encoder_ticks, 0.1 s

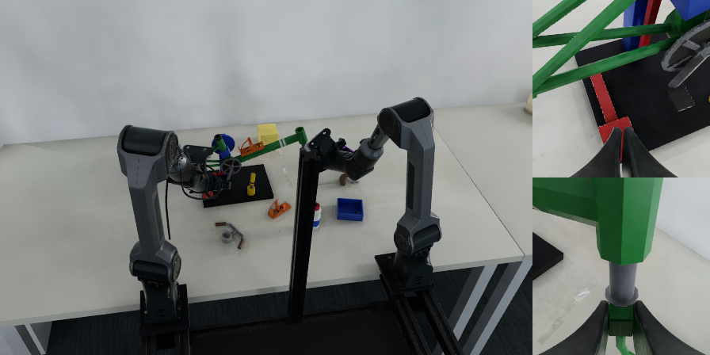R joints 19 106 -34 -9 -42 -13, 404 -141 100, 82 36 -45, 51 -82 27, 16. L joints -22 94 -32 2 -10 -3, 337 171 83, 63 -23 -75, -34 -94 0, 0. Camera -688 184 1000, 74 -13 -66, -16 -99 2
2259,3259,1666,1951,1570,1898,16,1802,3115,1687,2074,1934,2019,0

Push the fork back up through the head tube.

2202,3228,1633,1736,1637,2031,14,1802,3115,1687,2074,1934,2019,0
